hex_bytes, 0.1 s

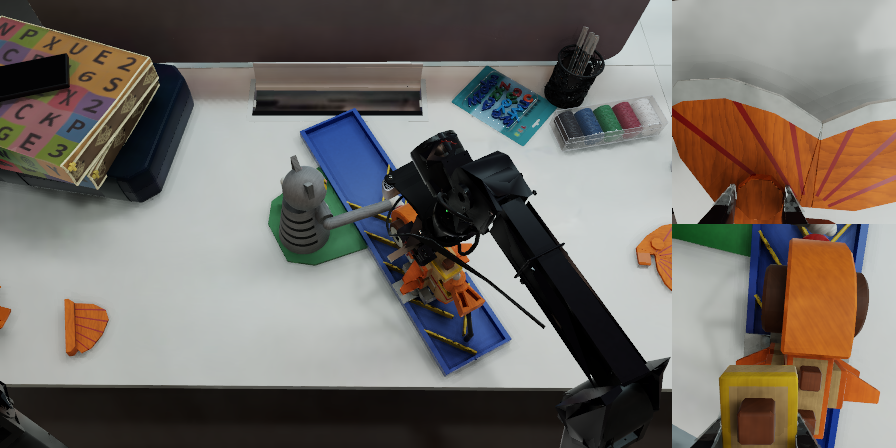R 119 750 367, -14 97 21, 84 0 54, 31. L -608 876 285, -21 98 2, 17 2 99, 22. Camera 938, -2 88 47, 100 2 0

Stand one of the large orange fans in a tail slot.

7EB8288147F6805821FFF800800800800800800FFF
